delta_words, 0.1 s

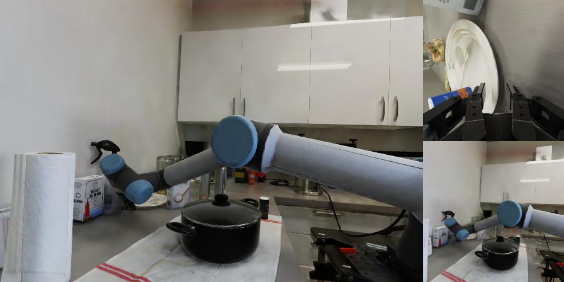R -321 282 892, 2 68 73, -2 73 -68, 30. Camera 320, 0 0 100, 100 -4 0

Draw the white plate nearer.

R down 4 away 10 tipaway 0 open 1
